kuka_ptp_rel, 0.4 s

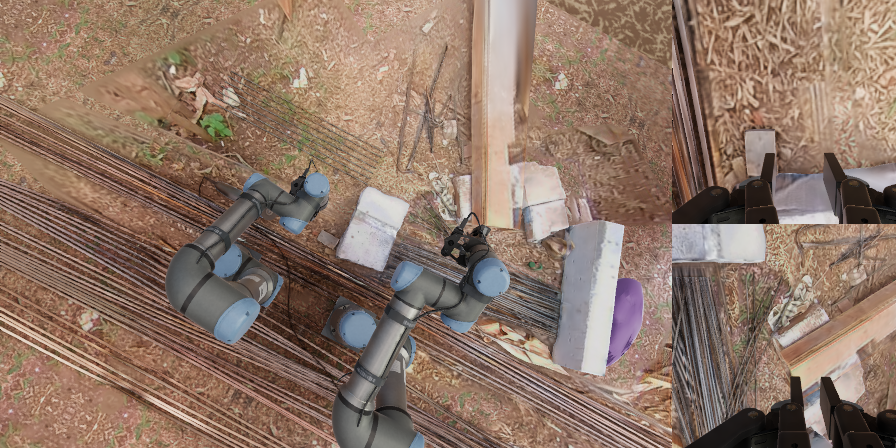R joints -89 -59 -105 -77 89 -91, 377 -384 561, 48 -2 -88, 88 2 48, 15. L joints -96 -78 -136 -56 86 -95, 322 60 208, 1 -7 -100, 100 -4 1, 34. Camera 0 1 1686, 20 -2 -98, 45 -89 11

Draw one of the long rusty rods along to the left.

R: GRIP(14.4)
L: PTP_REL {A1 -1.37, A2 0.00, A3 0.39, A4 -0.23, A5 0.17, A6 -4.21}
L: GRIP(33.8)
